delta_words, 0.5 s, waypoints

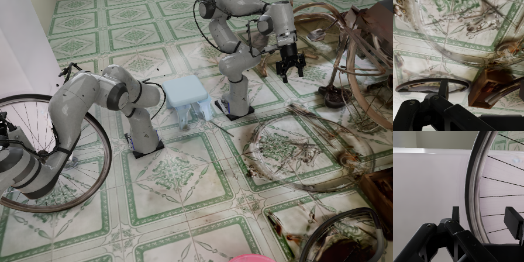R -697 623 763, -27 0 96, 1 100 0, 62. L 405 756 1131, 21 88 -42, 88 1 47, 89. Camera 1160, -4 68 73, 100 6 0

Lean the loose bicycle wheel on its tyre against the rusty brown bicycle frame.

R up 6 away 6 tipleft 1 open 1
